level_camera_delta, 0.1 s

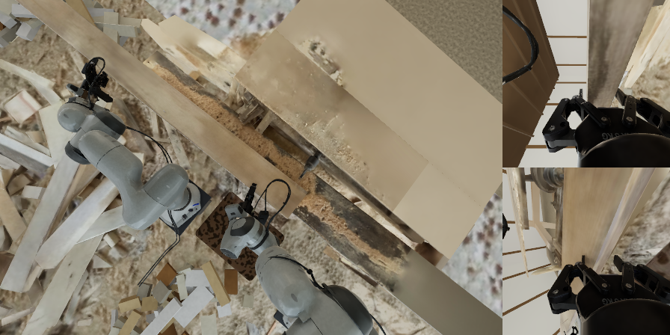R 4 1064 43, 26 65 71, -22 76 -61, 69. L -792 1070 703, 32 0 95, 0 100 0, 76. Camera 1094, 0 99 14, 100 0 0

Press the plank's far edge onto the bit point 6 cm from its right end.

R500504502508503497503 L500500500500500500499
